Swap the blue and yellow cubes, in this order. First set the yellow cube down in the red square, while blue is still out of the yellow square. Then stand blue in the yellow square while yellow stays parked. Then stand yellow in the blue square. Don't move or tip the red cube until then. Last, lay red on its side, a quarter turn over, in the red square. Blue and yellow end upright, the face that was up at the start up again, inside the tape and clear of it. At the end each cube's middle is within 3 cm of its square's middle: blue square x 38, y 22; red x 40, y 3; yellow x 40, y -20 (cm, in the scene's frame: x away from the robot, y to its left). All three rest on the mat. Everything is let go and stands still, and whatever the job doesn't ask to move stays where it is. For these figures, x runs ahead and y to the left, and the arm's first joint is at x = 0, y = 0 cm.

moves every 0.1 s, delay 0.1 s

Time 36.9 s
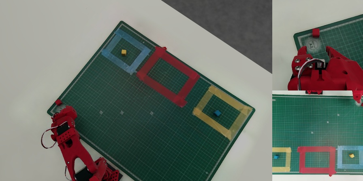C578 R435678273468582547581499559035

hold
hold
hold
hold
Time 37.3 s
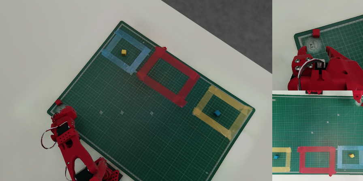C578 R435678273467582547581499559035

hold
R497501503495500497500
R494501507491500494500
R488501513486499490500
R485502515482499487500
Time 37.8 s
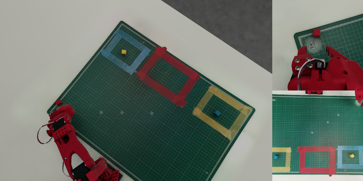C578 R434679274474589537580499560035

R486507514486499490500
R489512512490500493500
R493514507494500496500
R496512504
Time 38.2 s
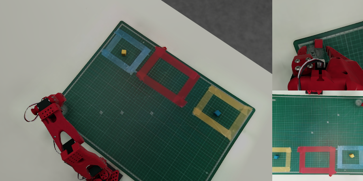C578 R429683279487598518579499561035

R499510502
R499509501
R500506501
R500504500
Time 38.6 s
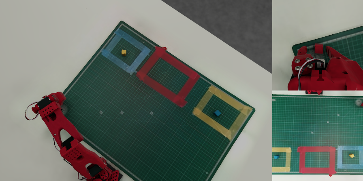C578 R428685280487597519579499561035

R500502500
R500502500
R500502500
R500502500
hold
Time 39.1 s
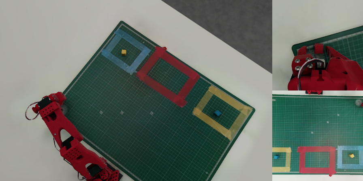C578 R428685280487597518579499561035

R500501500500500500465
R501501500500500500465
R500501500500500500478
R500500500500500500485
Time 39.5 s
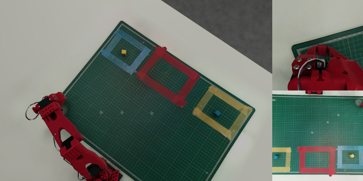C578 R428686280487597518579499561016

R500500500500500500485
R500500501500500500485
hold
hold
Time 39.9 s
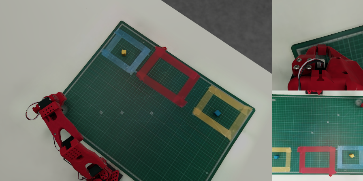C578 R428686280487598518579499561016

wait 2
R501490501503501503490
R502481501507501506490
R519477508513508509490
R536480512516515510490
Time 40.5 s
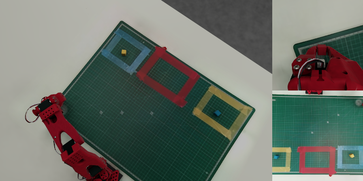C578 R429682280482595525580499560016

R553489517516522509490
R559495518516525508490
R564499518516527506490
R563498519517527504490
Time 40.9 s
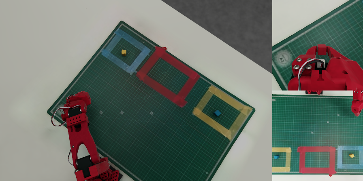C578 R452678287484583554595498531016

R564498519517527502490
R564497519518526501490
R564498517517525499490
R564500516516524499490
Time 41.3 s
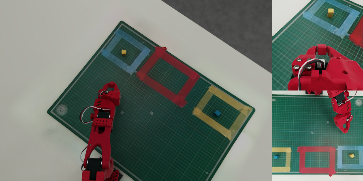C578 R482676297511562578599498487016

R565499517516522497490
R565496519517520495490
R566497518517518494490
R565499517517516493490
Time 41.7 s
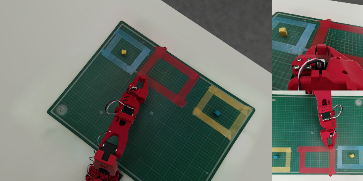C578 R510677303538542582591498459016

R553505514514512493490
R542511510511509494490
R523512505506505497490
R509510501503502499490
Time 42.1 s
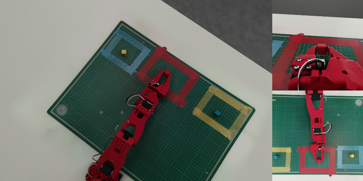C578 R527683308552528581585498447016

R503506501
R503506500
R503502500
R502501499
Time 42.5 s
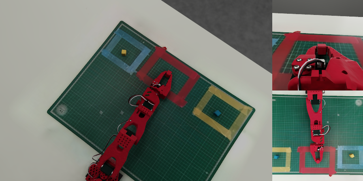C578 R527685308552526581584499446016

R502500499
R502501499
R502501499
R502501499
hold
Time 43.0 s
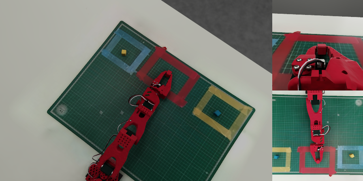C578 R527685308552525582584499446016

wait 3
R500501499500500500521
R500501499500500500521
R500499500500500500517
R500495501
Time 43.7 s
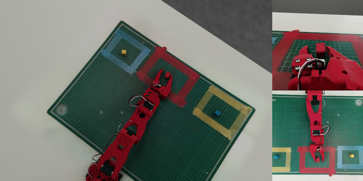C578 R527686308552526581584499446033

R500497501
R499498501
hold
R495492492
R489485483
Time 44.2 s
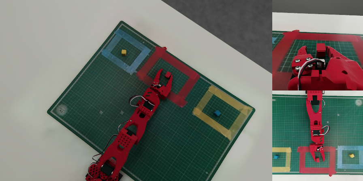C578 R527685307553526581584499446035

R482477472494500504500
R477472464488500508500
R481476472490500506500
R487488480491500505500
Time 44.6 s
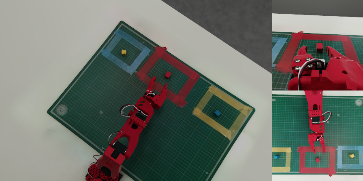C578 R520673296551534579584499446035

R493495490495500503500
R498498498
R499503499
R499502499
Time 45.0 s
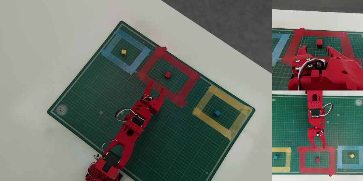C578 R517671292550540577584499446035

R499502499
R499503499
hold
hold
hold
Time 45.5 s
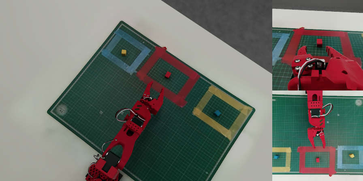C578 R517671292550540577584499446035

hold
hold
hold
hold
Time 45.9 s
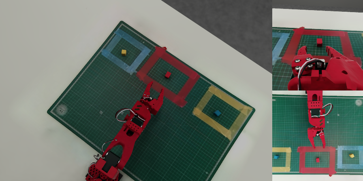C578 R517671292550541577584499446035

hold
hold
hold
hold
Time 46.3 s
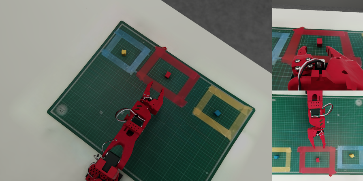C578 R517672292550541577584499446035

hold
hold
hold
hold
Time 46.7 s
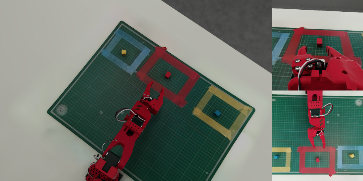C578 R517672292550541577584499446035

done
